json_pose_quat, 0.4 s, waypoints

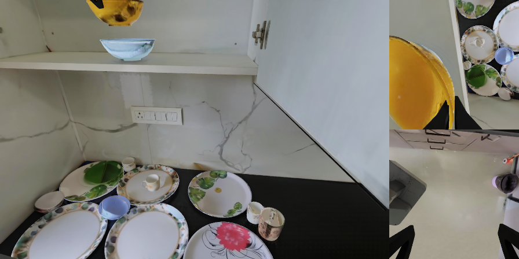R 347 -240 487, 27 -1 -96, 62 -77 18, 89. L 316 604 770, 47 15 -87, -79 -38 -49, 6. Base. Head 45 28. Camera 94 77 715, 63 62 -46, 70 -71 0
{"right": {"position": [0.347, -0.240, 0.487], "rotation": [0.053, 0.931, 0.338, 0.126], "gripper": 0.089}, "left": {"position": [0.316, 0.604, 0.770], "rotation": [0.194, -0.815, 0.522, -0.162], "gripper": 0.006}, "base": [0.000, 0.000, 0.000], "head": [0.781, 0.483]}

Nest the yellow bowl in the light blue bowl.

{"left": {"position": [0.368, 0.673, 0.756], "rotation": [0.194, -0.819, 0.515, -0.164], "gripper": 0.000}, "base": [0.000, 0.000, -0.001], "head": [0.768, 0.483]}
